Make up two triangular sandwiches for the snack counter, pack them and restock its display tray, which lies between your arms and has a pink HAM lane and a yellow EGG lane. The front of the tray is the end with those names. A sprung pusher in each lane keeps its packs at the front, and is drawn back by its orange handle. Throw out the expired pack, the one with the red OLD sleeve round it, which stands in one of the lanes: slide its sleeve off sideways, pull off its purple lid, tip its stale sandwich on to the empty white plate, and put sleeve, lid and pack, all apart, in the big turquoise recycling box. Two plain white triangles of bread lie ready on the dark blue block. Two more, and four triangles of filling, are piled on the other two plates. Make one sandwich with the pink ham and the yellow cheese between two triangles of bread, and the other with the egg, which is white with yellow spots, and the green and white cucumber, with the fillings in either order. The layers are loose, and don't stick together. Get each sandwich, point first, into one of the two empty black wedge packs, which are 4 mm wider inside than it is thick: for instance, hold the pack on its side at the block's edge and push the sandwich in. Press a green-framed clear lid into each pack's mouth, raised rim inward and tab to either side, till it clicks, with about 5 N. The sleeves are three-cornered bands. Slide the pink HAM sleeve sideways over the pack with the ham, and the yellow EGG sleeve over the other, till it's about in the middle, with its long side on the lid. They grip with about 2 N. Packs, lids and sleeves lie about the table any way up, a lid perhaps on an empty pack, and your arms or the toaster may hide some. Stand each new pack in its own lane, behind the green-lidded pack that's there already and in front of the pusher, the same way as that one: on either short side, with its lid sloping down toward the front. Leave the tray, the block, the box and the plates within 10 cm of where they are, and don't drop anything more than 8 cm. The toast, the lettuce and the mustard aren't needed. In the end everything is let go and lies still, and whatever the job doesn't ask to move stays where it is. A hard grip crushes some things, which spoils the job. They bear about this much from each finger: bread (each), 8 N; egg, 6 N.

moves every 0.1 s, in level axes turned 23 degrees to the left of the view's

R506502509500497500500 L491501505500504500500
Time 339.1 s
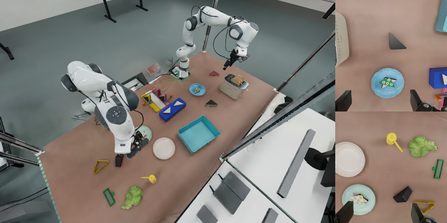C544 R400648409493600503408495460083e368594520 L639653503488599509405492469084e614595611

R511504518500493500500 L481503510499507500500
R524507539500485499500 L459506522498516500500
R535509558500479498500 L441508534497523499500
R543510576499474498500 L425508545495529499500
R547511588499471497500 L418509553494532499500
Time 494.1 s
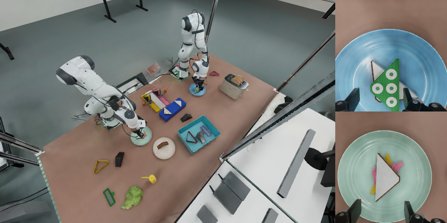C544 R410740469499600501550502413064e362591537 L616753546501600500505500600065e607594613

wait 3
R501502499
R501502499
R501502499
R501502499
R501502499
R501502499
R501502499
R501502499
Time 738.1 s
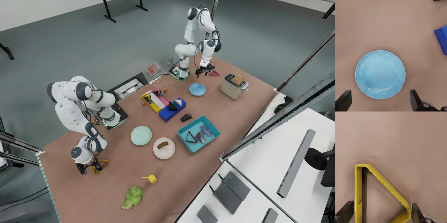C544 R314761447500600501463499593079e347601505 L608696539500600501400500509084e644603651

R501499500500500500460
R500499500500500500460
R500499500500500500460
R500499500500500500460
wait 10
R500494500
R500488500
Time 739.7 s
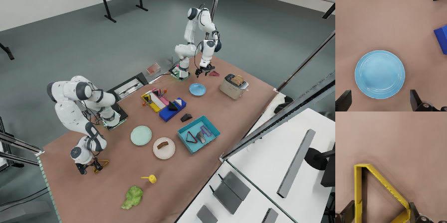C544 R314760447500600501463499593076e347601507 L608696539500600501400500509084e644603651

R502475500
R503464499
R518459497501495500490
R531459496501492501490
R554467495502486502490
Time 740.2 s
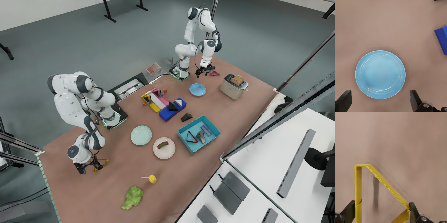C544 R320749445502600501459500591076e351596515 L608696539500600501400500509084e644603651

R572476495503482503490
R587484498504479504490
R592488500504478505490
R591490502504477505490
R588489504503478505490
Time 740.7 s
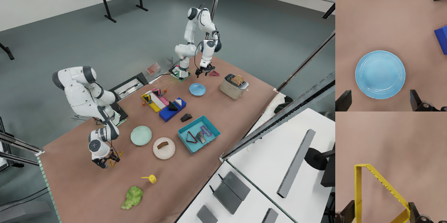C544 R354742442500600507436495577076e359593523 L608696539500600501400500509084e644603651

R586489507502478506490
R584488508502479506490
R584487510501480507490
R584487509501480507490
R584487510500480507490
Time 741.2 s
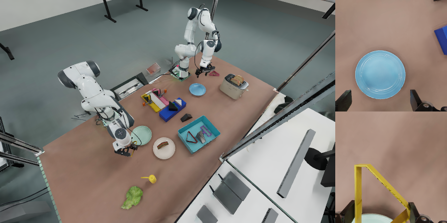C544 R389738448495599510418490556076e366593527 L608696539500600501400500509084e644603651

R584487511499480507490
R583487514499481507490
R584489515499482507490
R584490518498482506490
R585492518498482506490
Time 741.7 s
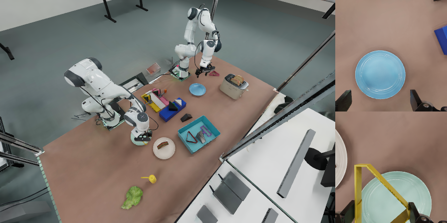C544 R419731456488599508408486537076e372593529 L608696539500600501400500509084e644603651

R586495521498482506490
R587497523498483506490
R588498525498483505490
R589498527498483505490
R588498530498484505490
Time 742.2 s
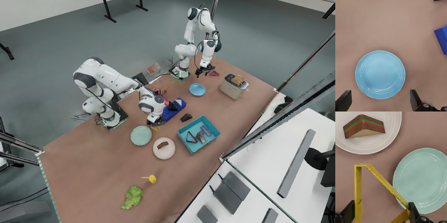C544 R449725470482598503403481514076e379594527 L608696539500600501400500509084e644603651

R588497532497484504490
R588497535497485504490
R587496538496485503490
R586496541496485503490
R586496543496485502490
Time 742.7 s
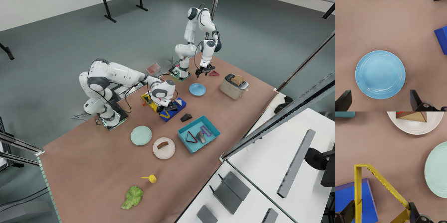C544 R478720489478597495403477493076e390599522 L608696539500600501400500509084e644603651

R584496546496486502490
R584496548495486501490
R576502543495488501490
R568508537496490500490
R551519521497494500490
